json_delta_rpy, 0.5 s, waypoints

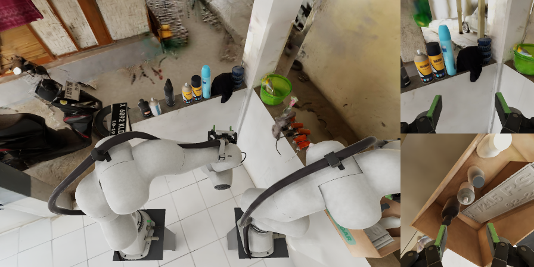R 89 -845 250, 1 -1 -100, -88 48 -2, 63. L 433 -145 236, 97 -8 -21, -8 -100 -1, 80. Camera -138 -30 1186, 49 0 -87, -2 -100 -1

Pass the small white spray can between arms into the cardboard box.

{"right": {"position": {"x": 0.2, "y": -0.4, "z": 1.7}, "rotation": {"roll": 0.5, "pitch": 0.6, "yaw": -0.4}, "grip": 0.68}, "left": {"grip": 0.88}}
